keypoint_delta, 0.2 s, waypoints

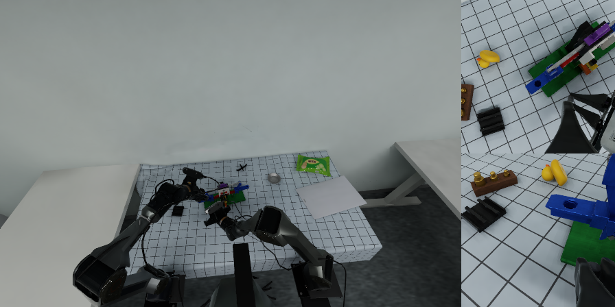R -126 909 413, -54 51 67, 80 8 59, 12. L -160 713 410, 23 84 49, 91 -1 -41, 39. Camera 984, -2 75 66, 100 3 0

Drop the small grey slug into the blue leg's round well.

R482502511509475526491471511 L500500500505500499496500502
